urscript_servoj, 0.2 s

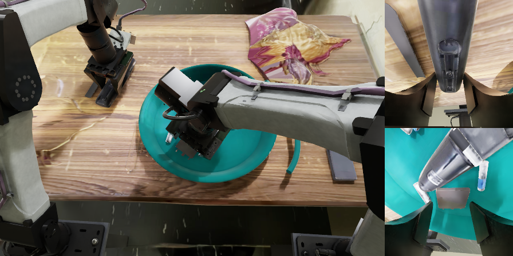R joints 55 114 78 -41 10 85, 236 31 39, 27 9 -96, -50 -84 -22, 69. L joints -6 131 104 -62 1 11, 404 270 30, 1 -1 -100, -29 -96 0, 48. Camera 7 -1 599, 43 5 -90, 5 -100 -2
servoj([0.9550, 1.9845, 1.3647, -0.7184, 0.1671, 1.4899]) # right
rq_move(54) # right
servoj([-0.1073, 2.2834, 1.8115, -1.0888, 0.0099, 0.1877]) # left
rq_move(115) # left

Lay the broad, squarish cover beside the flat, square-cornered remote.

servoj([0.9462, 1.9907, 1.3395, -0.6806, 0.1572, 1.4872]) # right
servoj([-0.1084, 2.2986, 1.7980, -1.0532, 0.0098, 0.1858]) # left
rq_move(243) # left
